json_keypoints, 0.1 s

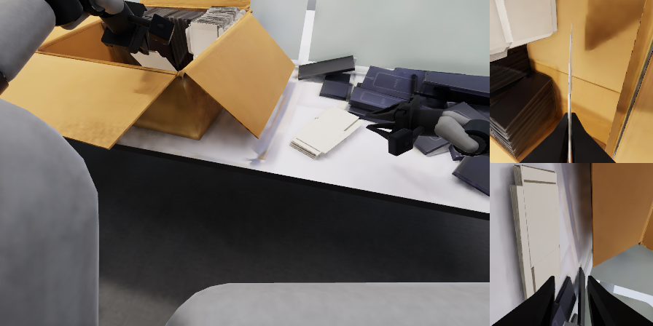R 551 -242 114, 62 67 -40, 27 30 92, 28. L 668 308 244, 55 -8 -83, -79 27 -55, 2. Base. Camera 65 61 471, 70 1 -72, 0 -100 -1
{"right": {"points": [476.4, -323.3, 162.3, 544.5, -249.6, 92.1, 557.4, -235.2, 136.5]}, "left": {"points": [602.0, 317.4, 343.5, 659.8, 310.8, 238.0, 677.2, 304.8, 250.2]}, "base": [0.0, 0.0, 0.000]}

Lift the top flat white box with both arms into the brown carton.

{"right": {"points": [476.2, -323.4, 162.4, 544.3, -249.8, 92.0, 557.2, -235.1, 136.9]}, "left": {"points": [610.9, 315.2, 341.4, 662.8, 311.5, 232.7, 679.2, 305.9, 242.6]}}
